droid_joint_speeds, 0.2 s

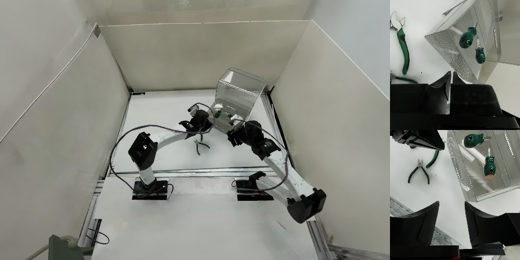R joints 24 50 45 -32 -7 -13, 245 -179 190, 68 44 -58, 61 -78 12, 55. L joints -48 101 74 -11 -14 -70, 347 -59 159, 70 -40 -59, 19 -70 69, 6. Camera -182 20 954, 52 2 -85, 0 -100 -2

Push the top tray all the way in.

[0.00, 0.00, 0.00, 0.00, 0.00, 0.00, 0.36, -0.03, -0.01, -0.22, 0.23, -0.06, -0.24, 1.00]
